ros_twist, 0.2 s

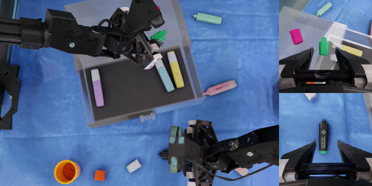R -147 -86 46, 2 45 -89, 100 -4 1, 47. L 142 -10 126, 39 -59 -71, -84 -54 -2, 47. Camera -166 1 782, 23 3 -97, 1 -100 -3

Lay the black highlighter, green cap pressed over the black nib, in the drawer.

right_twist: {linear: {x: -0.001, y: -0.003, z: 0.001}, angular: {x: 0.00, y: 0.00, z: 0.00}}
right_gripper: {position: 0.048}
left_twist: {linear: {x: 0.000, y: 0.000, z: 0.000}, angular: {x: 0.00, y: 0.00, z: 0.00}}
left_gripper: {position: 0.048}
